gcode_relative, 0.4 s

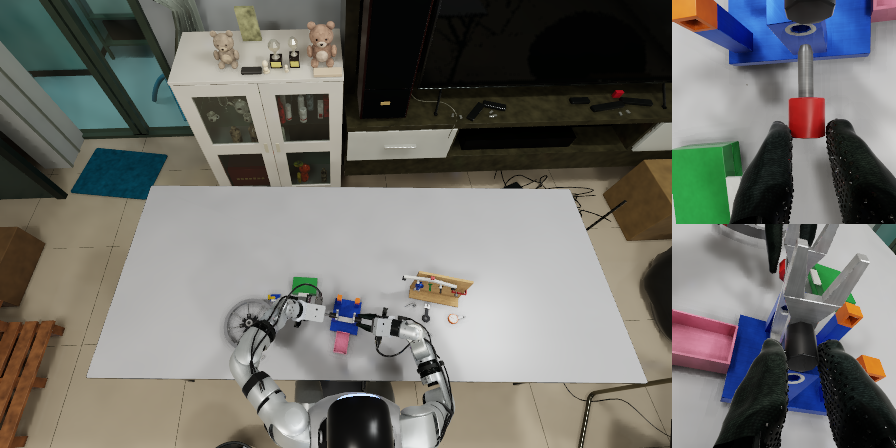R 290 -42 88, 29 90 -33, 92 -17 35, 17. L 324 100 57, 13 -52 -84, -95 17 -26, 18. Camera 28 42 1169, 49 -1 -87, -1 -100 0

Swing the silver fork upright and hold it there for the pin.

T1 G91 G1 X6.3 Y-1.2 Z2.0 A0.0 B0.0 C0.0 S14.1
T2 G91 G1 X0.0 Y0.0 Z0.0 A0.0 B0.0 C0.0 S0.0
